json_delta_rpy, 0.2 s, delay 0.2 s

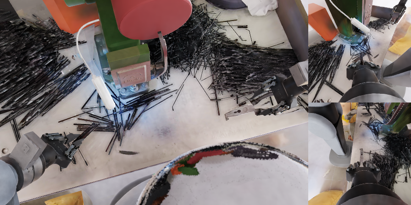R 240 -289 63, -2 42 -91, 100 6 0, 43. L 278 186 70, 32 -47 -83, -84 -55 -1, 14. Camera 89 37 943, 26 -7 -96, -26 -97 0

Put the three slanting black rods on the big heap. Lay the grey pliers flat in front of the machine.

{"right": {"position": {"x": 0.0, "y": 26.5, "z": -0.9}, "grip": 0.34}, "left": {"position": {"x": 22.0, "y": 13.1, "z": 0.9}, "rotation": {"roll": -1.0, "pitch": -0.5, "yaw": 0.1}, "grip": 0.07}}
